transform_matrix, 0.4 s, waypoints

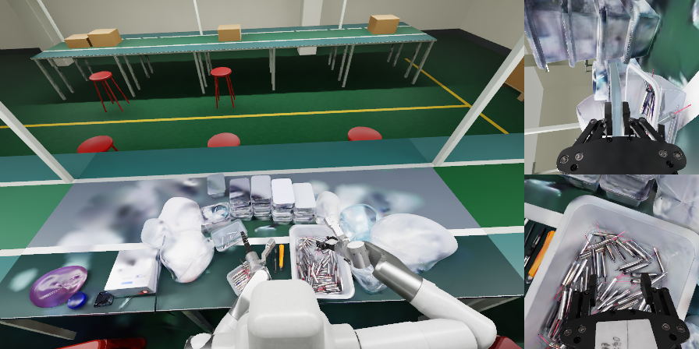R 420 -233 190, 62 23 -75, 35 -94 0, 50. L 515 158 105, 92 34 -18, -14 -12 -98, 10. Camera -68 36 1161, 69 1 -72, -2 -100 -3
right matrix: 0.702 0.351 0.620 0.420 0.261 -0.936 0.235 -0.233 0.663 -0.003 -0.749 0.190; gripper: 0.050
left matrix: 0.356 -0.145 0.923 0.515 -0.933 -0.115 0.341 0.158 0.057 -0.983 -0.176 0.105; gripper: 0.010

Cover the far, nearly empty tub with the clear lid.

right matrix: 0.702 0.350 0.620 0.420 0.260 -0.937 0.234 -0.233 0.663 -0.003 -0.749 0.190
left matrix: 0.360 -0.151 0.921 0.514 -0.931 -0.117 0.345 0.160 0.056 -0.982 -0.183 0.088; gripper: 0.028
